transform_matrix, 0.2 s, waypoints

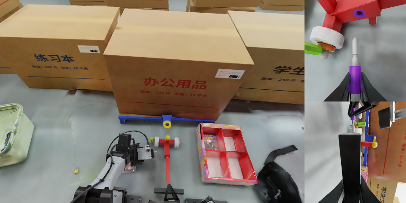R 61 -22 88, 97 9 -23, 23 -1 97, 16. L 227 100 45, 36 -55 -75, -93 -22 -28, 15. Camera -57 55 863, 62 2 -79, 5 -100 1
right matrix: -0.090 0.229 0.969 0.061 0.996 -0.009 0.094 -0.022 0.030 0.973 -0.227 0.088; gripper: 0.016
left matrix: 0.010 -0.933 0.359 0.227 -0.803 -0.221 -0.553 0.100 0.596 -0.283 -0.752 0.045; gripper: 0.015

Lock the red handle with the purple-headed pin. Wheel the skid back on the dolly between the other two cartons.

right matrix: -0.091 0.228 0.969 0.061 0.995 -0.008 0.095 -0.022 0.029 0.974 -0.226 0.088; gripper: 0.000
left matrix: -0.151 -0.931 0.331 0.235 -0.784 -0.091 -0.614 0.084 0.602 -0.352 -0.716 0.054; gripper: 0.000
